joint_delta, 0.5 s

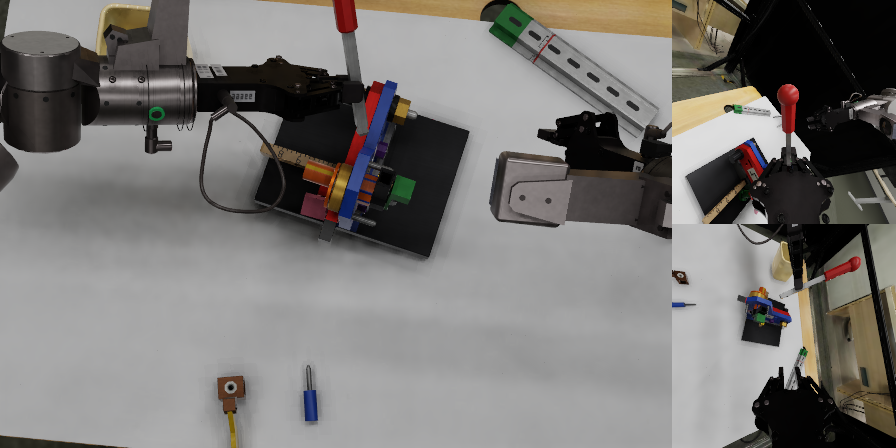R joints 34 69 -51 -120 7 29 42, 410 -163 223, 41 44 -80, 90 -6 42, 19. L joints -32 41 50 -85 -78 35 -32, 450 12 218, 19 -94 -27, -58 -33 74, 8. Camera 149 -7 1087, 20 2 -98, 10 -99 0

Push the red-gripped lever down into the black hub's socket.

R606434431473314461618505 L500500500500500500500492
